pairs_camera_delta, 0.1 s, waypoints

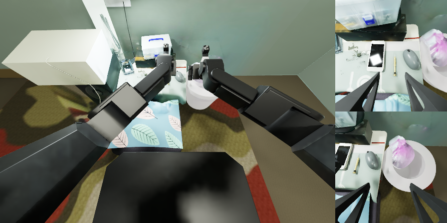R 166 -194 563, 1 -17 99, 100 0 -1, 89. L -7 -231 609, 3 -17 99, 100 3 -3, 58. Base. Camera 514, -1 -50 -87

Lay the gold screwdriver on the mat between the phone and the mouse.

R: position x=+0 y=+0 z=+1 rotation rx=-0.1 ry=+0.1 rz=-0.2 grip=+2 | L: position x=-7 y=+6 z=-32 rotation rx=+1.1 ry=+1.0 rz=+0.6 grip=+3 | base forward=+0 left=+0 turn_left=+0.0
